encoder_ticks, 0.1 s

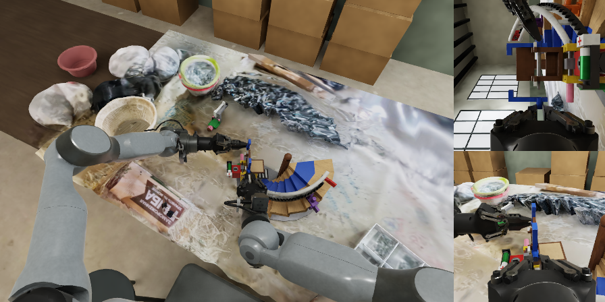R joints 24 60 -83 114 103 8 56, 544 77 136, 77 40 -50, 44 -90 -5, 12. L joints 155 51 -68 -59 16 -32 -59, 645 133 132, 43 -90 -5, -2 4 -100, 11. Camera 135 -39 949, 47 23 -85, 44 -90 0
2317,2731,1103,3345,3216,2141,2681,12,3806,2631,1271,1373,2227,1687,1376,11

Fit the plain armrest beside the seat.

2317,2731,1103,3345,3216,2141,2681,0,3794,2620,1278,1337,2226,1706,1382,0
